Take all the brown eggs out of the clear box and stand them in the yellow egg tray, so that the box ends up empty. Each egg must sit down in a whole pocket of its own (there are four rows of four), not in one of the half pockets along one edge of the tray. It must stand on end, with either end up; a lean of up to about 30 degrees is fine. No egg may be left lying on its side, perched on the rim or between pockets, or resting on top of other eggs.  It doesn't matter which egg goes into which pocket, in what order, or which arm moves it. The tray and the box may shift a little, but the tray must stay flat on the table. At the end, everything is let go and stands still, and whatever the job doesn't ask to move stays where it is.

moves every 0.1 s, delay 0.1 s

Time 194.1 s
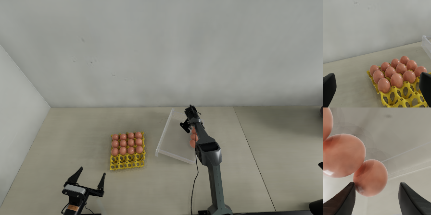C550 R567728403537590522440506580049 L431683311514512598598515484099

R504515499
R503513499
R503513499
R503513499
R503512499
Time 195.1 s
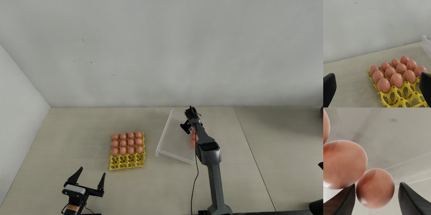C550 R568732403537591520440507580048 L431683311514512598598515484099

R501506499499500500492
R501503500500500500492
R500502499499500500492
R500502499499500500495
R500501499500500500495
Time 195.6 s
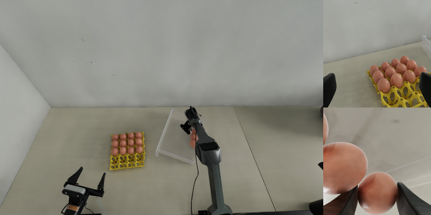C550 R568733403537591520440507580043 L431683311514512598598515484099

R500492500501499500506
R500483500
R499471500504498501500
R499459501508497502500
R484451496510496504500
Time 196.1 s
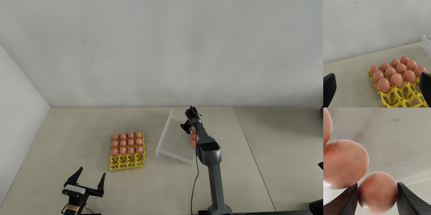C550 R568730403536591521439506579043 L431683311514512598598515484099

R469450490509496506500
R459461486506496510500
R453472483503497512500
R454480483501497513500
R456484483500498513500
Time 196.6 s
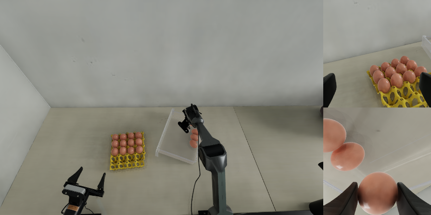C550 R555715397524593528436493577043 L431683311514512598598515484099

R455484482500498514500
R456484482499499514500
R456484481499499513500
R456485481498499513500
R456486479498499513500
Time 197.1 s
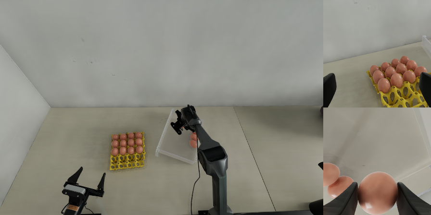C550 R539711390507596526437484576043 L431683311514512598598515484099

R455487478497499514500
R455488478496499514500
R456488478496499513500
R456489477495499513500
R456489476495499513500
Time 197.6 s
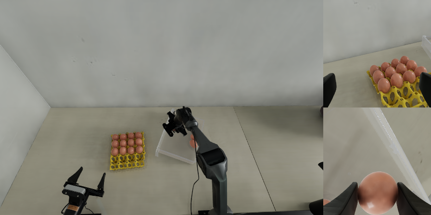C550 R523709383489597522440476576043 L431683311514512598598515484099

R456489477494499512500
R456489476494499512500
R455489476493499512500
R455488478494499513500
R455488477493499513500
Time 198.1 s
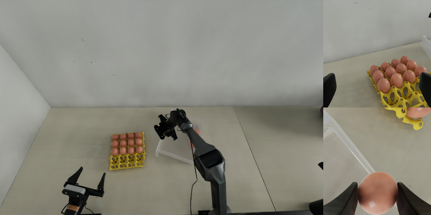C550 R506708374474596513443474578043 L431683311514512598598515484099

R455489477493499512500
R456489478493499512500
R455491477492499512500
R455493477491498512500
R455494477491498511500
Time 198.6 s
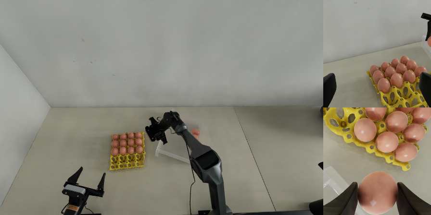C550 R490706366459591503447473581043 L431683311514512598598515484099

R455494477491498511500
R455494476490498511500
R455494477490498511500
R455494476490498511500
R455494476491498511500
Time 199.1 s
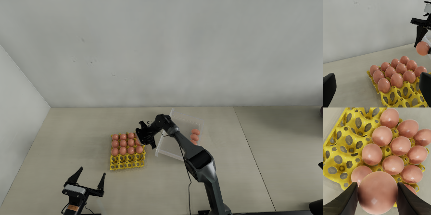C550 R473706358447584492449476583043 L431683311514512598598515484099

R456495476491498511500
R455496476492499511500
R455497477492499511500
R455497479492500511500
R458498481493500511500
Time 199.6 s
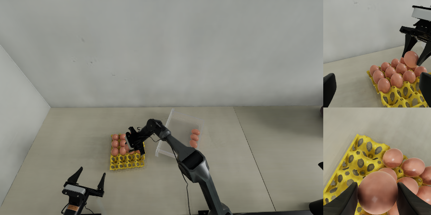C550 R458708349438576481450481585043 L431683311514512598598515484099

R464498484494501510500
R470498487495501509500
R479496492497500506500
R483497493498500506500
R484498493498499506500
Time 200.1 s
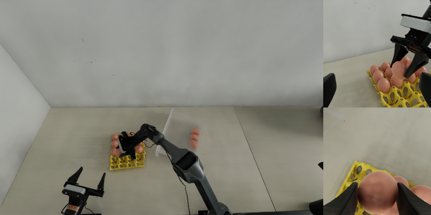C550 R447710343431568475453485587043 L431683311514512598598515484099

R485499493498500506500
R486500493497499506500
R488500493498499505500
R490501494498499505500
R492501495498499505500
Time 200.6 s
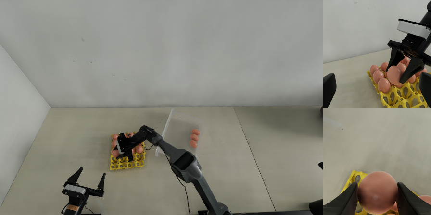C550 R443712342427563473455485588043 L431683311514512598598515484099

R493502495498499504500
R494500495498499503500
R496498496
R497496497
R497495496
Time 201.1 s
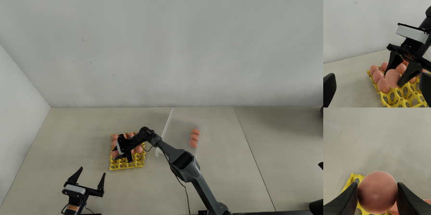C550 R442714342425560472456486589043 L431683311514512598598515484099

R497495496
R497495496
R498496497
R498497497
R499497498
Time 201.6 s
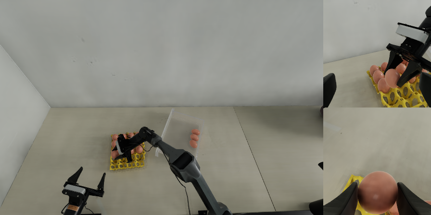C550 R442714342425560472456486588043 L431683311514512598598515484099

R499498498
R500498499
R500498499
hold
hold
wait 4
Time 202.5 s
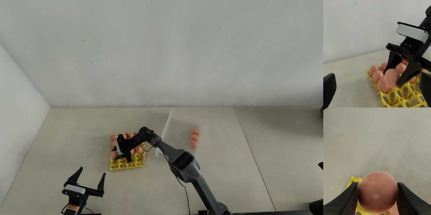C550 R441713341425559472455485588043 L431683311514512598598515484099

hold
R495508498
R490516497
R488522496
R487526498
R491523502
R495518505
R497512506
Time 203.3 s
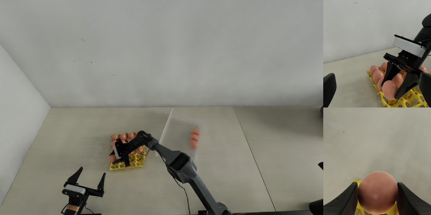C550 R438720338426559470454487588043 L431683311514512598598515484099

R498510506
R499509505
R499508505
R500507505501502500514
R500507505501502499506
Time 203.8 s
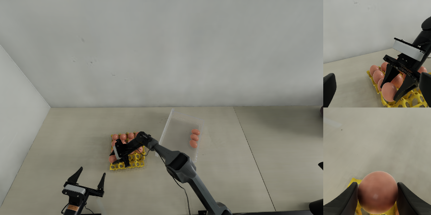C550 R437722338425559470454485588045 L431683311514512598598515484099

R500507504
R500507504
R500506503
R501505502
R501504501
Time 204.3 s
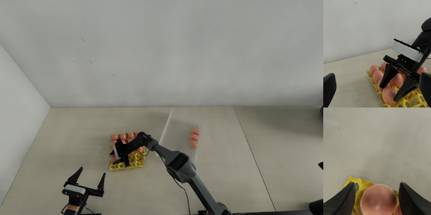C550 R437723339424559472455485588049 L431683311514512598598515484099

R503494500
R504486499
R506475498
R508464496
R520467501500501499500
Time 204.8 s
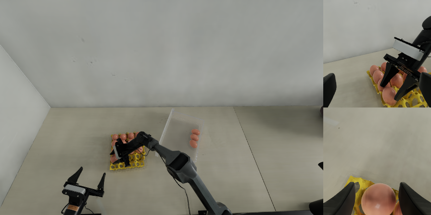C550 R438720339425560473456485588049 L431683311514512598598515484099

R532475506500501498500
R539483512500502496500
R543490516500505493500
R544492516501507491500
R543493514501507490500
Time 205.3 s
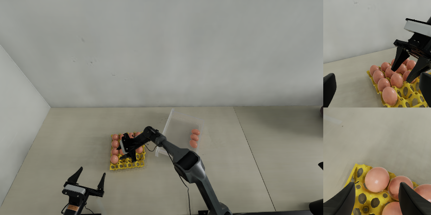C550 R452712344428565477459487590049 L431683311514512598598515484099

R543495516502508489500
R544496518502509489500
R544497518502510489500
R545497519502510489500
R545498519502510489500
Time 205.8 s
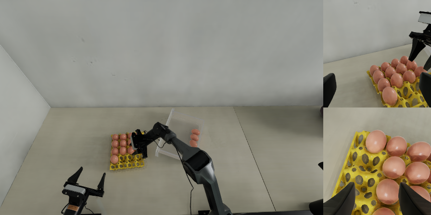C550 R467711349435575485466490594049 L431683311514512598598515484099

R544498519502510489500
R544498519503510489500
R544498519503510489500
R544498519503510489500
R545498519502510488500
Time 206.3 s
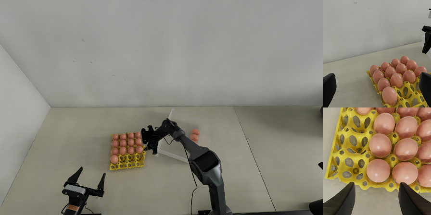C550 R484712357446584494477492597049 L431683311514512598598515484099

R546499519502510488500
R545499518502510488500
R545498518502510489500
R546498517502510489500
R545499516502510489500
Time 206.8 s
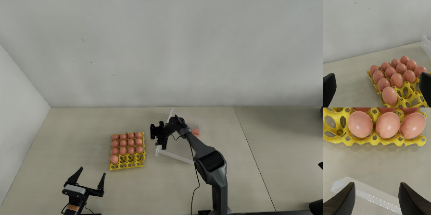C550 R501712365460592504489490599049 L431683311514512598598515484099

R546499515502509488500
R546499515501509488500
R546499515501509488500
R546498517502510488500
R546498518502510488500
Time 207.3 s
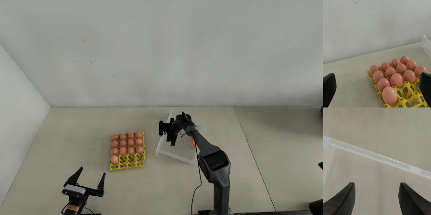C550 R520713373477597511500488599049 L431683311514512598598515484099

R545499517502510488500
R546501517501510488500
R547503517501510488500
R546503516501510488500
R546503516501511488500
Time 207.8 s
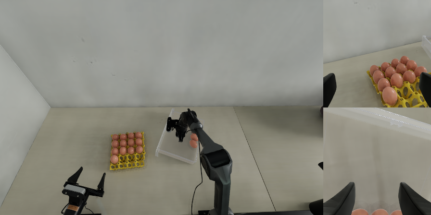C550 R537714380494599516510485598049 L431683311514512598598515484099

R546503517502511488500
R545502516502510488500
R541502514501509489500
R535502512501508491500
R528501510501507493500
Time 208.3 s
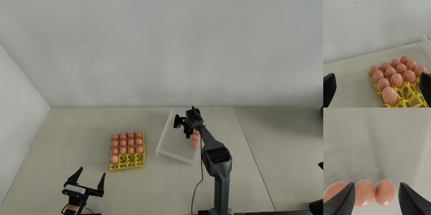C550 R551716386509598519518480596049 L431683311514512598598515484099

R523501507500506494500
R519500505500505494500
R517500504501505494500
R515500504501505494500
R514500504501505494500
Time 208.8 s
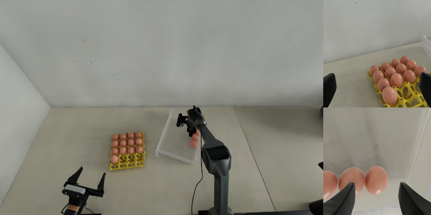C550 R558717389518597519523477595049 L431683311514512598598515484099

R513500503500505495500
R512500503501505495500
R511500503501506494500
R508500502501505495500
R506499501500503497500
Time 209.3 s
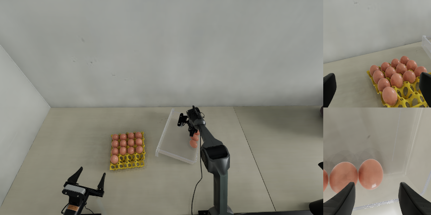C550 R562718390525595519527474593049 L431683311514512598598515484099

R504498500
R502497500
R502497500
R502497500
R502498500
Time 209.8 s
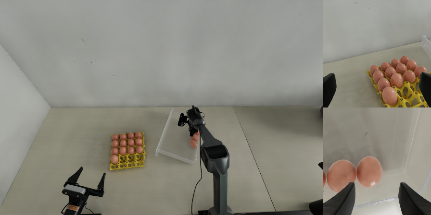C550 R562718390526595518528474593049 L431683311514512598598515484099

hold
hold
hold
hold
R504512501497502498500
R507522502495503497500
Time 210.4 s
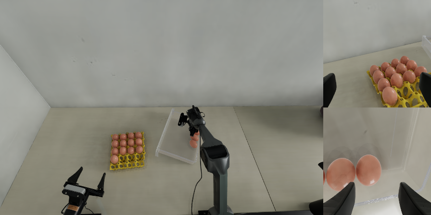C550 R563718390527595518528474593049 L431683311514512598598515484099

R507522501495503497500
R506522500495502498500
R505518501497502499500
R505516502
R505512501499501499500
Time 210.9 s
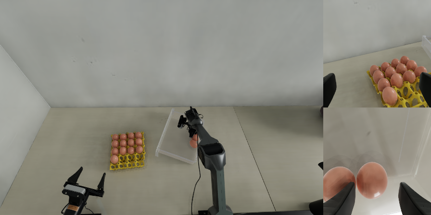C550 R564727390531595511530480593049 L431683311514512598598515484099

R505510502498501499500
R505510502
R505509502498502499500
R506509500497502499500
R506506500
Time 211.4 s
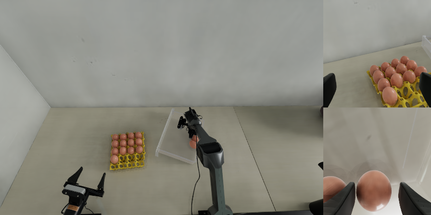C550 R565731391532594509530481593049 L431683311514512598598515484099

R505505500
R505505500
R505504500
R504503500
R504502500
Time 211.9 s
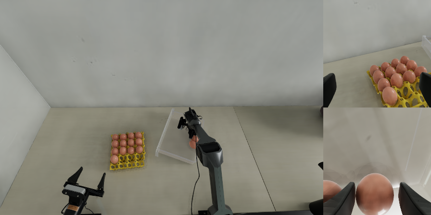C550 R566733391533594507531483593049 L431683311514512598598515484099

R503502500
R503502500500500500495
R503502500500500500495
R503502500500500500492
R502502500500500500492
R501502499500500500492
